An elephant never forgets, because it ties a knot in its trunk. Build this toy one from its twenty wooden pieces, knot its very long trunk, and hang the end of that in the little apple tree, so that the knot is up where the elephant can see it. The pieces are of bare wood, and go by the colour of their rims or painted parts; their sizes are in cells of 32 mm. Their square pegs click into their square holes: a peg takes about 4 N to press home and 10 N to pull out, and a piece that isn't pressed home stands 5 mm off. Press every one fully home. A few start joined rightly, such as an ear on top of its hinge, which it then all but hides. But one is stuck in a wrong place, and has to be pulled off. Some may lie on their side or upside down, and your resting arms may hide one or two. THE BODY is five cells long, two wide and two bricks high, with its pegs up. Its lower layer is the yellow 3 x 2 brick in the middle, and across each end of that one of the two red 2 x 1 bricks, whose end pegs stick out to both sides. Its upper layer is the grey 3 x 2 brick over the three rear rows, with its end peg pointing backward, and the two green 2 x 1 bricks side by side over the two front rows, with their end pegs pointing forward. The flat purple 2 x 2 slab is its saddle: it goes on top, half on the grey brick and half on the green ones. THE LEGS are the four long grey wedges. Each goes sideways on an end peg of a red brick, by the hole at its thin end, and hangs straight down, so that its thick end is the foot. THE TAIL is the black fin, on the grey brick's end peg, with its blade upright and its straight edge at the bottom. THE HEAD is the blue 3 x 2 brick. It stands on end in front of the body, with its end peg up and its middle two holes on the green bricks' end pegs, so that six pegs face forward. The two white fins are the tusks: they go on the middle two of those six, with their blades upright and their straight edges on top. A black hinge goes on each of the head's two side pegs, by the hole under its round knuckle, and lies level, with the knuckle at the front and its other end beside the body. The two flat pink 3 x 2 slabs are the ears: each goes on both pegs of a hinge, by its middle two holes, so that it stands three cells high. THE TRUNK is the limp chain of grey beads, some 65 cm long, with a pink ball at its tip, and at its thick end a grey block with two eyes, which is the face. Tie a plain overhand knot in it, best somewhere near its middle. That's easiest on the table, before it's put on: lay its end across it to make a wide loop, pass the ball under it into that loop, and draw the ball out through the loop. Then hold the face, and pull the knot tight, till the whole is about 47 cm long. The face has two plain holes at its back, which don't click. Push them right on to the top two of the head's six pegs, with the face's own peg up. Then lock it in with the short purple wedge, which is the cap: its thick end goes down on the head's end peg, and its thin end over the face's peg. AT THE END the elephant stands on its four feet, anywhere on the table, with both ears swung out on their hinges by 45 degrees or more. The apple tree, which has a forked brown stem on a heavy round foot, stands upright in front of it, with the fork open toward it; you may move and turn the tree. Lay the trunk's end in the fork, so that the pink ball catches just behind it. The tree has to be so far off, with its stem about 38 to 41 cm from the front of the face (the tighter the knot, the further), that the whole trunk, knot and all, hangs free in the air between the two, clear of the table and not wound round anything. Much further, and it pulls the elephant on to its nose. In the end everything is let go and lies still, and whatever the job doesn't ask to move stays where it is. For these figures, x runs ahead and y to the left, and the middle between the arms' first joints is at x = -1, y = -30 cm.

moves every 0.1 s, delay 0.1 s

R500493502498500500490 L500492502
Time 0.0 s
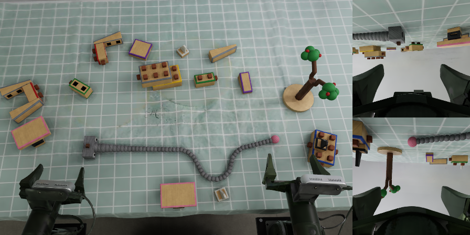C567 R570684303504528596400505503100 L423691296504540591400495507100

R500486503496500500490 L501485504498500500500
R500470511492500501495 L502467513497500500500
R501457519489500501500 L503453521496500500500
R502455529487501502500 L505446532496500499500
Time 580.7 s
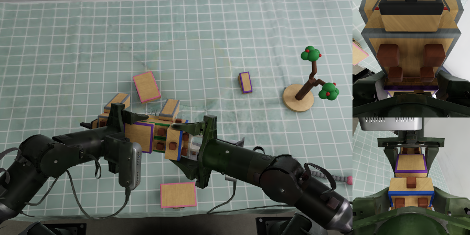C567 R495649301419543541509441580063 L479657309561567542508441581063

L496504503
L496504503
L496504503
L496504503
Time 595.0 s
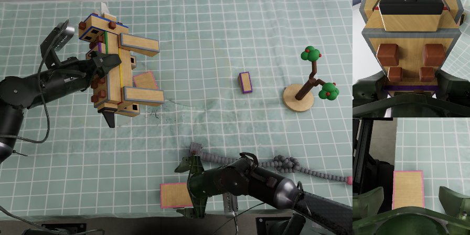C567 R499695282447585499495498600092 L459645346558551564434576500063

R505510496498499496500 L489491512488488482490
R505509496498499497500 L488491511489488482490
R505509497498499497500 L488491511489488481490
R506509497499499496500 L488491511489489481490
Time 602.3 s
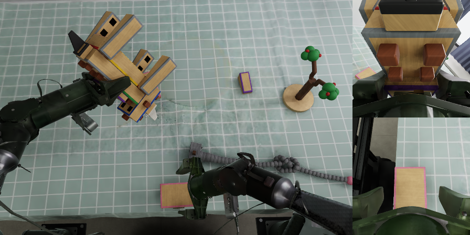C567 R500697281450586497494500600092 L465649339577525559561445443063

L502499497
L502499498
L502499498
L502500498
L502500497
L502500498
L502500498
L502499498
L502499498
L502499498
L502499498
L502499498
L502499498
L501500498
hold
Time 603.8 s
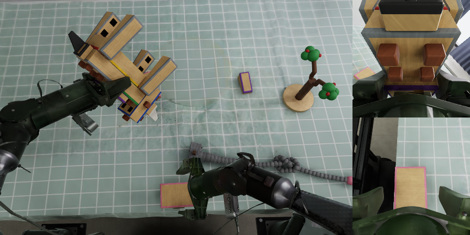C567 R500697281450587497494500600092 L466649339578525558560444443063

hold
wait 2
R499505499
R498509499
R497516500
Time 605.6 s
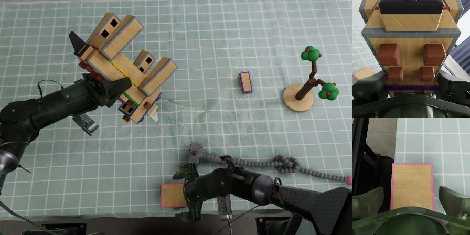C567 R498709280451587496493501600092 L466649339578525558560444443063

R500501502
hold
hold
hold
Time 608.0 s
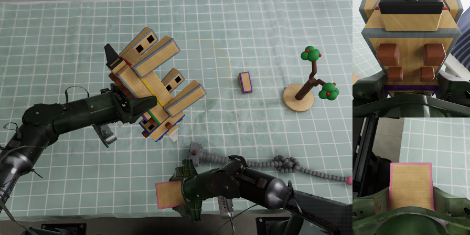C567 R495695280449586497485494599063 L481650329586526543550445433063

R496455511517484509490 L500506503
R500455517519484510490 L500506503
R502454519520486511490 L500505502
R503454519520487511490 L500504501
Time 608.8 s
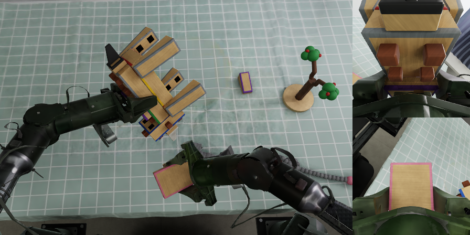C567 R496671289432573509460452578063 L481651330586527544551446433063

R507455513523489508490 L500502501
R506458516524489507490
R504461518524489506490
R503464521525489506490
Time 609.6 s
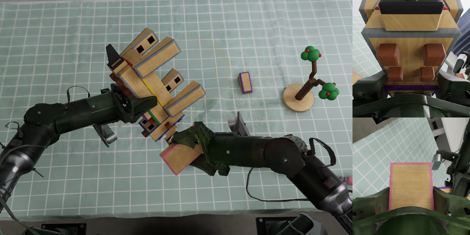C567 R499655300421558521453422542063 L481652330586528543552446433063

R499483514511496502490
R497487513508498502490
R496491510505498502490
R495494509504499502490
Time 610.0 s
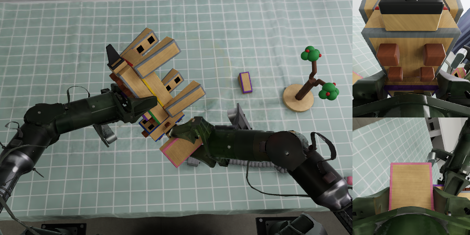C567 R498654303420556522453419535063 L481652330586528543552446433063

R495493510504500502490
R496493510504501502490
R496493509503501502490
R497492507503500502490
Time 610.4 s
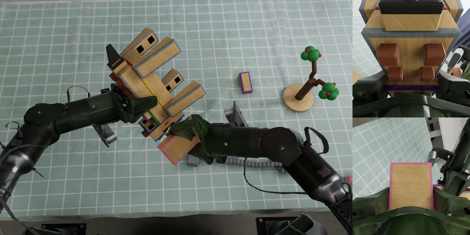C567 R497655305420555522453418534063 L481652330586528543552446433063

R498491505503500502490
R498490505503500501490
R499490504503501501490
R499490504503501502490
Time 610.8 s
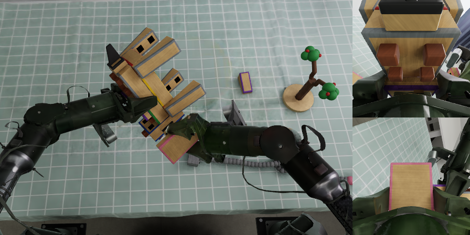C567 R497655305420555522453418533063 L481652330586528543552446433063

R500490504503501501490
R500491504503501501490
R499490503503501501490
R500490503503501501490
R500491504503501501490
R500490503503500501490
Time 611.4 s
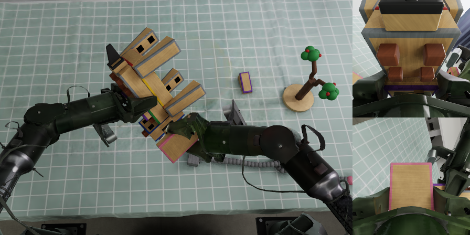C567 R497655305420555523453418534063 L481652330586528543552446433063

R500490503503500501490
R500490503503500501490
R499490502503500501490
R499490502503500501490
R499490503503500501490
R500490503503500501490
R500490503503500501490
R499490502503500501490
R499490502503500501490
R499490503503500501490
R500490503503500501490
R500490503503500501490
R499491502503500501490
R499491502503500501490
R499490503503500501490
R500491503503500501490
R500491503503500501490
R499491503503500501490
R499491502503500501490
R499490502503500501490
R500491503503500501490
R500491503503500501490
R499491502503500501490
R499491502503500501490
R499490502503500501490
R500491503503500501490
R500491503503500501490
R500491503503500501490
R499491502503500501490
R499491504503500501490
R498490507503500502490
R497490510504501502490
R496489512505501502490
R496489514505502502490
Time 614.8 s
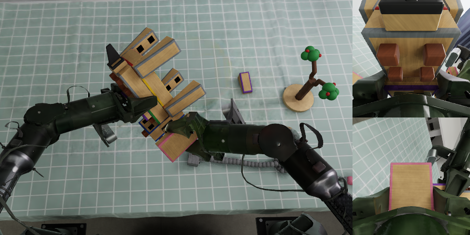C567 R496656307420555523453418533063 L481652330586528543552446433063

R496489515505502502490
R496489512504501502490
R497488510504501502490
R498488508504501502490
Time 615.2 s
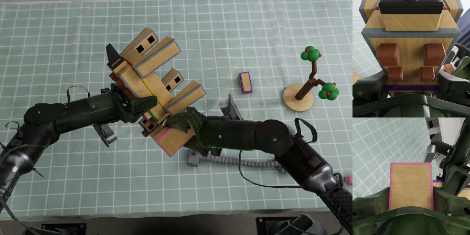C567 R495656309420555524453418533063 L481652330586528543552446433063

R499488507504501502490
R498490508503501502490
R496492509503501502490
R497492509503501502490
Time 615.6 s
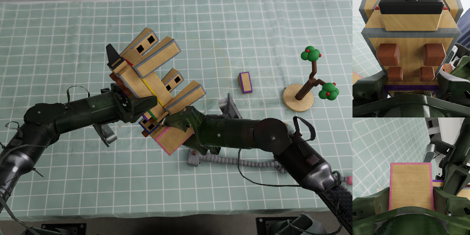C567 R494656310420555524454418532063 L481652330586528543552446433063

R498491510504501501490
R500492511504502501490
R500491510504502501490
R501491509504502501490 L501499498
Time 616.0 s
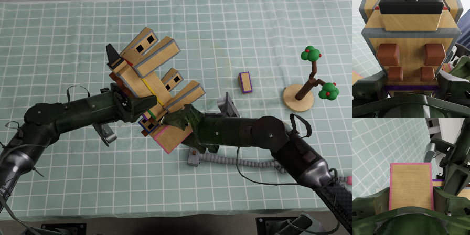C567 R494657311420555524453418532063 L481652330585529544552447433063

R501490508504502501490 L501499498
R501491508504502501490 L501499498
R500490508504502501490 L501499498
R501491508504502501490 L501499498
R500491508504502501490 L501499498
R500491508504502501490 L501499498
R501491508504502501490 L501499498
R501491508504502501490 L501499498
R500491508504502501490 L501499498
R501491508504502501490 L501499498
R501491508504502501490 L501499498
R501491508504502501490 L501499498
R501491508504502501490 L501499498
R501491508504502501490 L501499498
R500491507504502501490 L501499498
R501491507503502501490 L501500498
R501493507503502501490 L501500498
R501495506 L501500498
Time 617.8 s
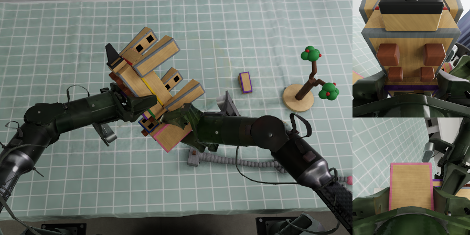C567 R493656312420554525454417531063 L481652330585528544552446434063

R502496506 L501500498
R502496506 L501500498
R502496506 L501500498
R502495506 L501500498
R502496506 L501500498
R501498504501501500490 L502498498500500499490
R501501502 L502495498
R501502501500500499490 L502494499500500498490
R501503500 L502492499
R501505499 L502490499500500497490
R501506498499499498490 L502489499500500496490
R501508496498499498490 L501490500501499496490
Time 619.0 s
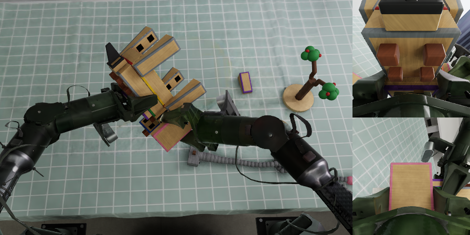C567 R493656312420554526454417531063 L481651330586528544551445434063

R501508496498499498490 L501490500501499497490
R501508496498499498490 L501491500501499497490
R501508496498499498490 L501491500501499497490
R501508496498499498490 L501491500501499497490
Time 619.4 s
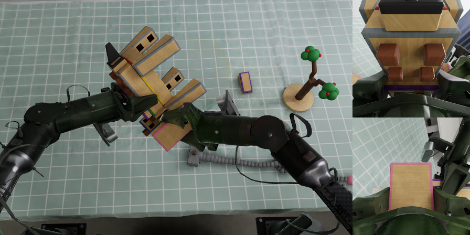C567 R493656312420554526454417531063 L481651330586527544551445434063

R501508496498499498490 L501491500500499497490
R500508496498499498490 L501491500500499497490
R500507496498499499490 L501491500500499497490
R500507496498499499490 L500492500500499497490
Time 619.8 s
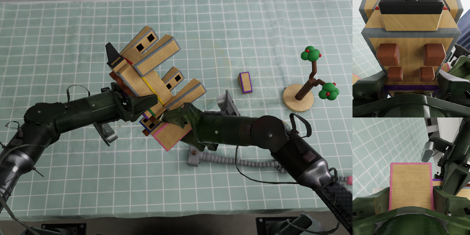C567 R493656312420554526454417530063 L481651330586527544551446434063

R500507496497499499490 L500491500500499497490
R501507496498499499490 L501491500500499497490
R501507496498499499490 L501492500500499497490
R501507496498499498490 L500492500500499497490
R500507496498499498490 L500491500500499497490
R500507496497499499490 L501491500500499497490
R500507496497499499490 L501491500500499497490
R500507496498498499490 L501491500500499497490
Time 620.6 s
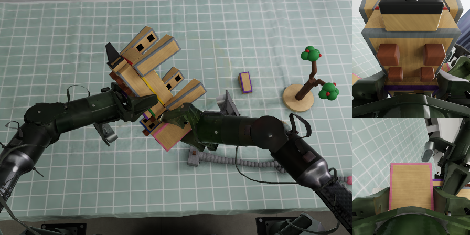C567 R493656312420554526454417531063 L481651330586527544551446434063

R501507496498498499490 L500491500500499497490
R501507496498498499490 L500491500500499497490
R501507496497499499490 L501492500500499497490
R501507496497499499490 L501492500500499497490
R501507496497499499490 L501492500500499497490
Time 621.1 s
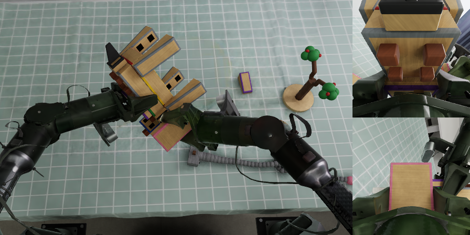C567 R493656312420554526454417530063 L481651330586527544551446434063

R501507496497499499490 L500492500500499497490
R501507497497499499490 L500492500500499497490
R501507497497499499490 L501492500
R501506496497499499490 L500492500
R501507496497499499490 L500492500
R500507497497499499490 L500492500
R500503502499500499490 L503493497499501497490
R500500508500500500490 L505494494499503497490
R501500511501501499490 L509492489498505496490
R501499515502502499490 L512489484497507495490
R502501515503503499490 L514486480497509493490
R503502516503504499490 L515483477497511492490
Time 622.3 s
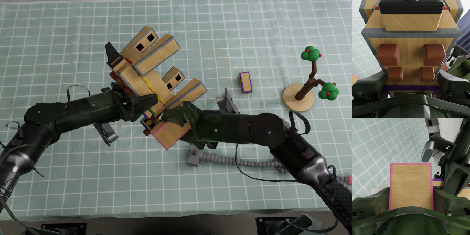C567 R493656313420554525453417530063 L482651330586526544551445434063

R504503517503504498490 L517481474496512491490
R504502517504504498490 L517481474496512491490
R504502517504505499490 L518480472496512490490
R505502518504505499490 L519478470495513489490
R505503519504505498490 L520477468495514489490
R505504519504506498490 L520476466494515488490
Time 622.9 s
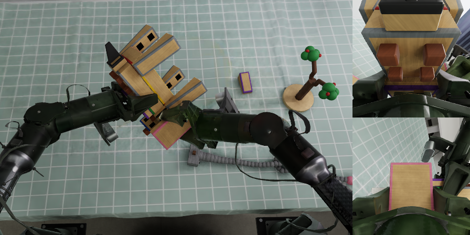C567 R493655313420554525453417530063 L482650330586526544551446433063

R506503520504506498490 L521475464494516488490
R506504521504506498490 L522473462494516487490
R506504521504506498490 L522473463494516487490
R506504520504506498490 L522474463494516487490
R506504520504506498490 L522474463494516487490
R506504520504506498490 L522475463494516488490
R506504520504506498490 L522475463494516488490
R506504520504506498490 L522475463494516488490
R506504520504506498490 L522475463494516488490
R506504520504506498490 L522475463494516488490
R504501516504504499490 L517483473495512491490
R502497512503503500490 L512489482496508494490
R502497511503503500490 L512489482496508494490
R501496509503502500490 L509494488497506497490
R500495507 L506497493498504498490
R500495505502501500490 L504500497498502499490
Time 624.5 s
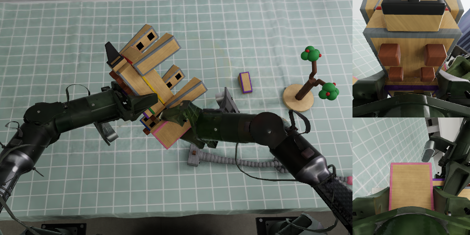C567 R493655313420554526453417529063 L482650330586525544550446433063

R500495505 L504500496
R499495504502500501490 L502503499499501501490
R499494502 L500505501499500502490
R499493501 L499506503499499502490
R499493501502499501490 L498507504499499503490
R498493500 L496509506499498504490
R498492499501498502490 L495510508500497504490
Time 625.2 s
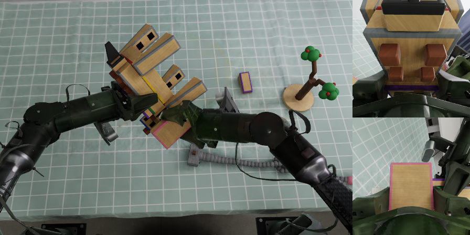C567 R493655313420554526453417529063 L482650330586525544550446433063

R498491498 L494512509500496505490
R498491498 L494512509500496505490
R498492498 L494512509500497505490
R498491498 L494511509500497505490
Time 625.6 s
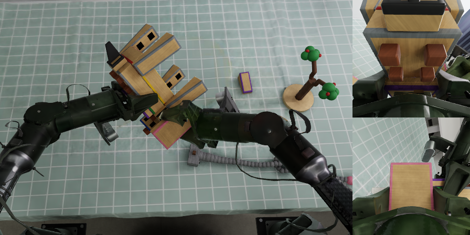C567 R493655313420554525453417529063 L482650330586526544551445433063

R498491498 L494511509500497505490
R498491498 L494511509500497505490
R498492498 L494511509500497505490
R498492498 L494511509500497505490
R498492498 L494511509500497505490
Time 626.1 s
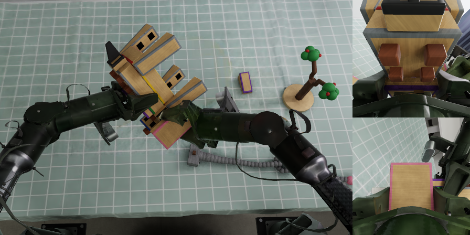C567 R493655313420554525453417529063 L482650330586526544551445433063

R498492498 L494511509501497504490
R498492498 L494512509501497504490
R498492498 L494512509501497505490
R498493498 L494512509501497505490
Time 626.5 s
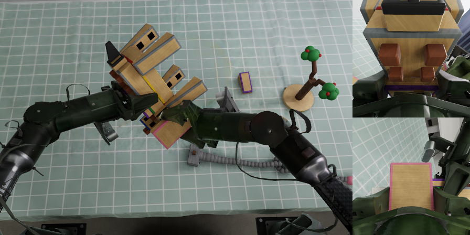C567 R493655313420554525453417529063 L482650330586526544551445433063

R498493498 L493512509500497505490
R498493498 L494512509500497505490
R498493498 L494512509500497505490
R498493498 L493512509501497505490
R498493498 L493512509501497505490
R498493498 L494512509501497505490
R498494498 L494512509501497505490
R498494498 L493512509501497505490
R498495498 L494513508501497505490
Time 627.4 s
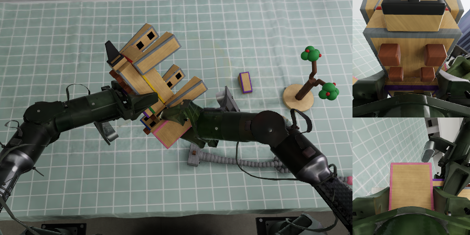C567 R493654313420554525453417529063 L482649331586526544551445434063

R498495498 L494513508501497505490
R498495498 L493513509501497505490
R498496499 L494513508501497505490
R498496499 L494513508501497505490
R498496499 L494514508501497505490
R499497499 L494514508501497505490
R499497499 L494514508501497505490
R499497499 L494514508500497505490
R498497499 L494514508500497505490
R499497499 L494514508500497505490
R499497499 L494514508500497505490
R498497499 L494514508500497505490
R499495500501500501490 L496510505500498504490
R499493501 L499507503499499502490
R499492501502500501490 L500505501499500502490
R499492502 L501504500499501501490
R499493502502500501516 L501503496501502503490
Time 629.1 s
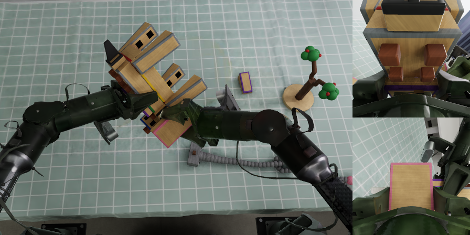C567 R493654314419554525453416527063 L482648331586525545551445434063

R499494501502500501516 L501503491503504505490
R500494501502501501513 L502502480507508509490
R502499500 L501500471511511512490
R508495499 L500500463514514514490
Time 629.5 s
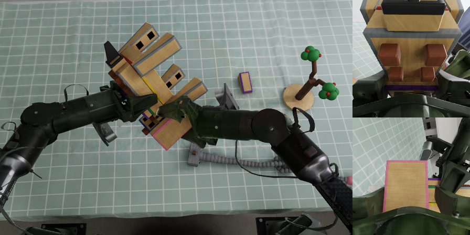C567 R492652313418553524453416526078 L482647328586526544551449430063

R514491498 L500503459515516516490
R513492499 L500507469510512513490
R518491501501504500500 L499512472510511514490
R522489505501506500500 L499516473509511514490
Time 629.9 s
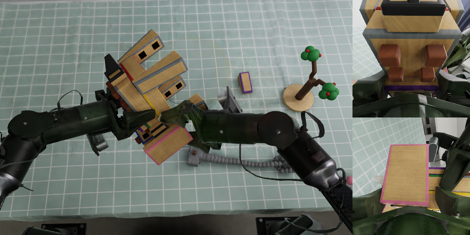C567 R495650309418553520452416524079 L481642318588529539548463420063

R523488505502506500500 L498517472510512515490
R520489506502506500500 L499519476508511514490
R514495508501505498500 L499518480506508510490
R510504505499502496500 L498510491505501505490
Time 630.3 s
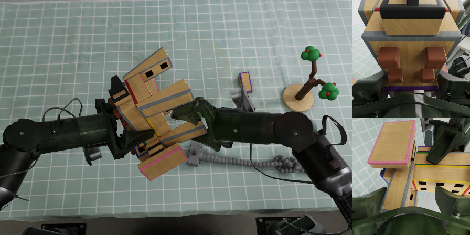C567 R500646309418552524453415524079 L482643310588535531541475412063

R508503508500502495500 L498511493504500504490
R507504509500502495500 L498511495504500504490
R506505510500502495500 L498512496504499504490
R506506511500503496500 L499513496504499504490
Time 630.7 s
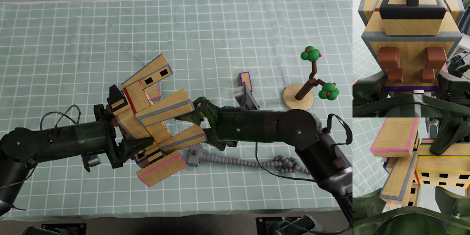C567 R502646309420556523448417522079 L482643306588533532541478411063

R506506511500503496500 L499513497503499503490
R504505509499503497500 L499512501502499503490
R503505508498503499500 L498510505502498503490
R502506506498503499500 L498509508501498503490
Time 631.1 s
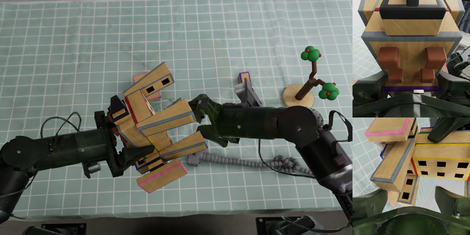C567 R502645311422557525447418520079 L482644303589534531539479410063

R502509505497502499500 L497506510502497503490
R502509504497502499500 L497506510502497503490
R502509504497502499500 L497506511502497503490
R502509504497502499500 L497505511502497502490
R502509504497502499500 L497505510502497502490
R502509503497502499500 L497505511502496502490
R501509503497502499500 L497505511501496502490
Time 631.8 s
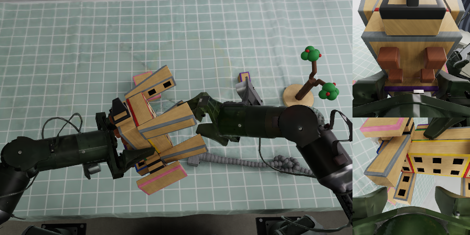C567 R503645312422557525447418520079 L482645302589534530538480410063

R501509503497502499500 L497505511501496502490
R501509503497502499500 L497505511501496502490
R501509503497502499500 L497505511502496502490
R501509503497502499500 L497505511502496502490
R501509503497502499500 L497505511502496502490
R501508502 L496505512501496502490
R502506501 L496505512501496502490
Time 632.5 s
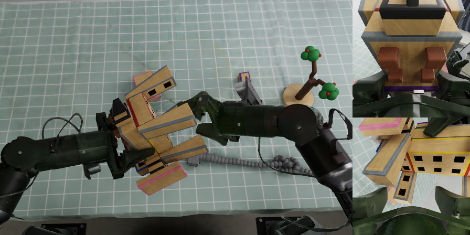C567 R503645312422557525447418522079 L482645302589534530538480410063

R502506500 L497505510501497502490
R501506500 L497505510501497502490
R501506500 L497505510501497502490
R501505500 L497505510501497502490
R502505500 L497505510501496502490
R502505500 L497505509501497502490
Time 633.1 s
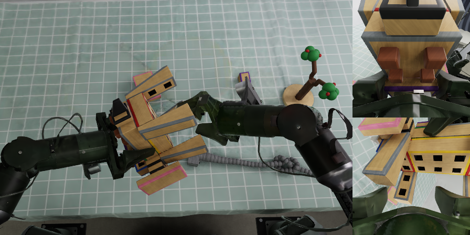C567 R503645312422557525447418522079 L482645302589534530538481410063

R501505500 L497504508500497501490
R501505500 L498503506
R501506500 L498505497499494495490
R502505500 L498506488498489489490
